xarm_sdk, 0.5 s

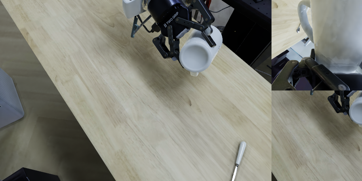R 504 -44 161, 20 96 -21, -55 28 78, 73. Camera 791 70 535, -30 -34 -89, -75 66 0
arm.set_servo_cartesian([503.6, -44.1, 161.0, 104.7, 35.8, 177.1])
arm.set_gripper_position(702)

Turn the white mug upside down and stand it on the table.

arm.set_servo_cartesian([543.3, 0.2, 137.9, 141.8, 81.8, 221.5])
arm.set_gripper_position(319)
